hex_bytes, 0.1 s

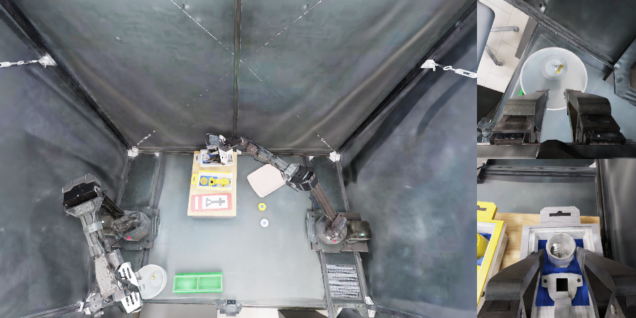R -127 987 498, -79 61 -9, -9 3 100, 33. L -349 962 -58, 0 100 2, -49 -2 87, 19. Camera 1135, 2 90 44, 100 -3 0

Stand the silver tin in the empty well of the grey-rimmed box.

7E98048118087F580BFFF800800800800800800AD1
